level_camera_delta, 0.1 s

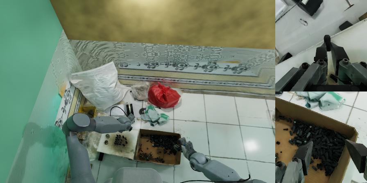R 292 1354 322, -23 78 58, 93 1 36, 54. L -84 1402 454, 5 97 24, 77 12 -62, 8. Camera 1568, 0 87 49, 100 0 0

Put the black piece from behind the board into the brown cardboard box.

R538491504503498500505 L544501463499498496492
